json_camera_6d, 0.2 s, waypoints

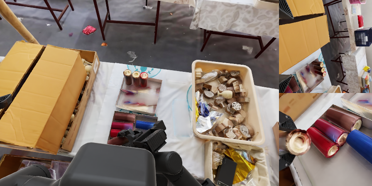R -81 231 791, -57 21 80, 42 90 6, 43. L -443 -21 544, 46 -34 82, 83 50 -26, 108. Camera 923, 0 -45 -89
{"right": {"position": [-0.081, 0.231, 0.791], "rotation": [0.707, -0.371, 0.601, 0.422, 0.905, 0.062], "gripper": 0.043}, "left": {"position": [-0.443, -0.021, 0.544], "rotation": [0.324, -0.797, -0.510, 0.825, 0.502, -0.259], "gripper": 0.108}}

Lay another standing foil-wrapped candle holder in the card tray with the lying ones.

{"right": {"position": [-0.085, 0.236, 0.791], "rotation": [0.746, -0.227, 0.626, 0.318, 0.947, -0.036], "gripper": 0.026}, "left": {"position": [-0.443, -0.021, 0.544], "rotation": [0.324, -0.797, -0.510, 0.825, 0.502, -0.259], "gripper": 0.108}}
